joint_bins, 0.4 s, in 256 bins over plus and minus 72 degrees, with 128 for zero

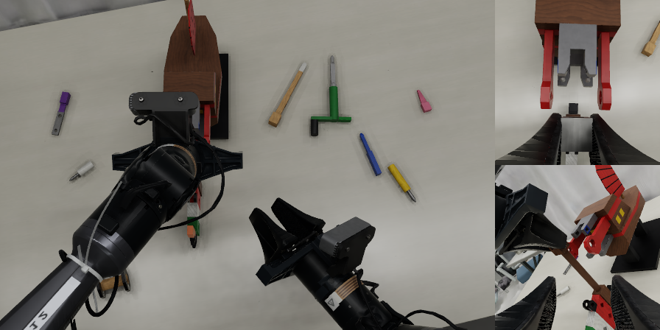R joints 66 92 -19 39 -64 24, 253 -38 186, 85 51 -14, 34 -73 -60, 39. L joints -40 99 -78 19 50 -42, 356 69 189, 48 -6 -88, -13 -99 0, 20. Camera 76 18 904, 33 -4 -94, -13 -99 0

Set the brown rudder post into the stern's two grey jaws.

128 128 128 128 128 128 102 128 128 128 128 128 129 22
